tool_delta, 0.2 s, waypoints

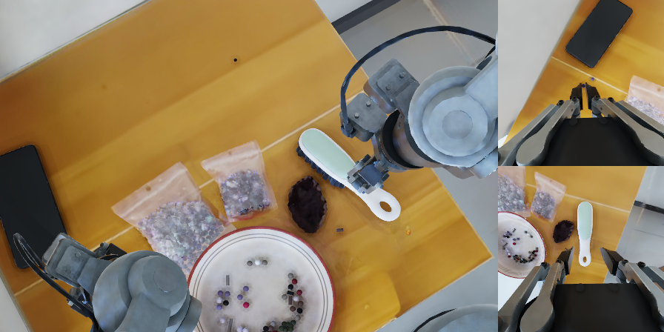R 156 1029 298, -11 99 11, 70 0 72, 53. L -223 1109 170, -36 91 21, 48 -1 88, 6. Camera 1139, 0 96 28, 100 0 0

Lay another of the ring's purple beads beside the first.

R500500500500500500501 L498500508500500500495
